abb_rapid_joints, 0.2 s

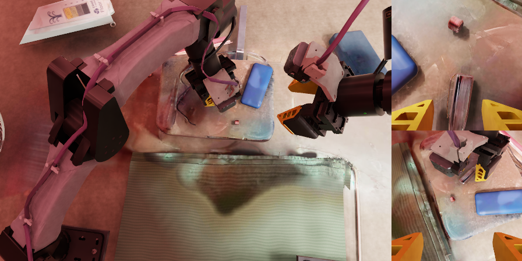R joints 14 89 69 -47 -35 -49, 314 -134 162, 17 63 -76, 95 -32 -6, 55. L joints -32 155 143 -83 28 116, 377 -14 17, -31 -35 -88, -57 81 -12, 38. Camera 143 -7 552, 26 8 -96, 11 -99 -5
T_ROB_R: MoveAbsJ [14.1,89.0,69.1,-47.1,-34.8,-48.7], vmax, fine, tool0;
T_ROB_R: g_MoveTo 54.8;
T_ROB_L: MoveAbsJ [-31.7,155.4,143.2,-83.1,27.8,115.9], vmax, fine, tool0;
T_ROB_L: g_MoveTo 37.8;

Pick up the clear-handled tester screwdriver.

T_ROB_R: g_MoveTo 53.8;
T_ROB_L: MoveAbsJ [-31.9,155.6,143.9,-83.9,27.4,116.2], vmax, fine, tool0;
T_ROB_L: g_MoveTo 0.0;
